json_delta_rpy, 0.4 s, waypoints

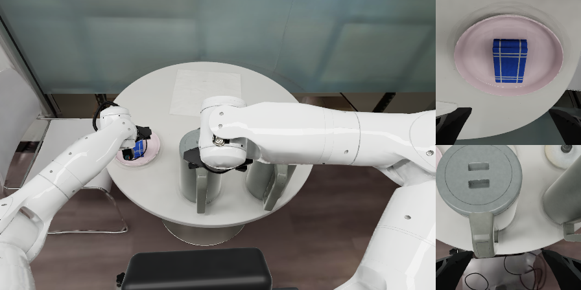R 380 -54 305, 37 -3 -93, -8 -100 0, 65. L 626 217 129, 58 9 -81, -16 99 -1, 72. Camera 7 4 870, 62 -9 -78, -6 -100 7

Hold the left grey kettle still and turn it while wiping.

{"done": true}
